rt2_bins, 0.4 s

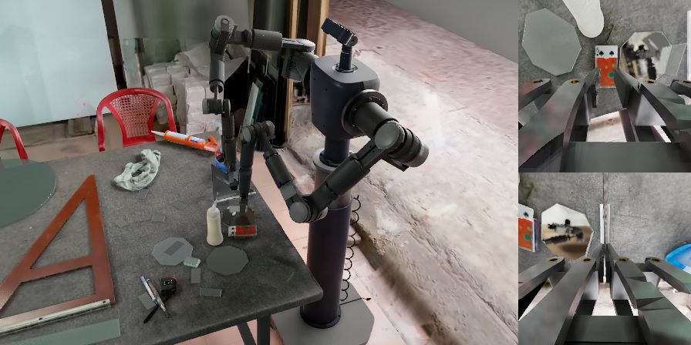R 408 -147 122, -1 0 -100, 3 -100 0, 2. L 426 70 125, 8 -3 -100, -32 -95 0, 21. Camera 866 1474 1302, -28 -78 -56, -94 34 0

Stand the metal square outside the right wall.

0 124 134 123 128 127 79 255 128 128 128 128 128 128 177
